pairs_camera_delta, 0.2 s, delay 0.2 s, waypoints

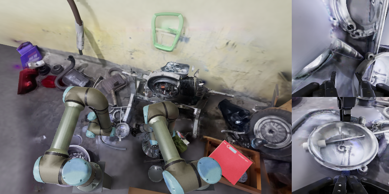R -150 326 1594, -71 29 64, 11 -85 51, 0. L -316 297 1590, 37 46 81, 93 -25 -28, 36. Camera 1547, 0 -52 -85

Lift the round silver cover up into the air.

R: position x=+0 y=+0 z=-1 rotation rx=-0.1 ry=-0.1 rz=-0.1 grip=-1 | L: position x=+3 y=+4 z=+3 rotation rx=+0.0 ry=+0.0 rz=+0.4 grip=+1
